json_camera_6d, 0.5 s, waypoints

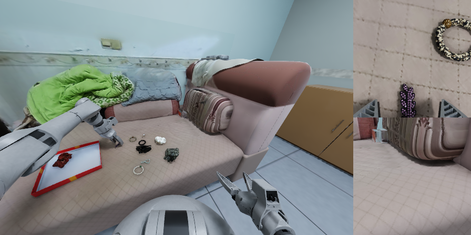R 263 277 492, -1 -11 99, 100 3 2, 119. L -454 194 792, 6 67 74, 96 16 -22, 60. Base. Camera 592, 4 -88 -48
{"right": {"position": [0.263, 0.277, 0.492], "rotation": [0.027, -0.994, -0.108, 1.000, 0.025, 0.015], "gripper": 0.119}, "left": {"position": [-0.454, 0.194, 0.792], "rotation": [0.266, -0.728, 0.631, 0.962, 0.163, -0.218], "gripper": 0.060}, "base": [0.000, 0.000, 0.000]}

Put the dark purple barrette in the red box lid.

{"right": {"position": [0.263, 0.277, 0.492], "rotation": [0.027, -0.994, -0.109, 1.000, 0.025, 0.015], "gripper": 0.119}, "left": {"position": [-0.455, 0.198, 0.796], "rotation": [0.273, -0.725, 0.632, 0.961, 0.170, -0.219], "gripper": 0.000}, "base": [0.000, 0.000, 0.000]}
